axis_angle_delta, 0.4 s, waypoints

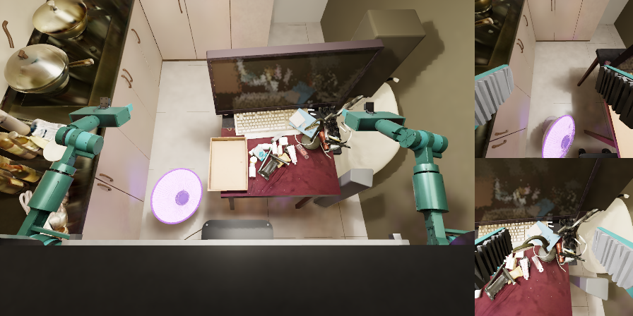R 546 -458 430, 73 1 -68, 0 -100 0, 80. L 560 451 448, 76 -1 -65, -1 -100 1, 80. Base. Camera 58 -2 1173, 37 0 -93, 0 -100 0

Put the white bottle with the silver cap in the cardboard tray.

right position: 0.0 0.0 0.0; rotation: -0.26 -0.44 0.86 0.1
left position: 0.0 0.0 0.0; rotation: -0.40 0.91 -0.10 0.1
base: 1.0 1.8 0.0
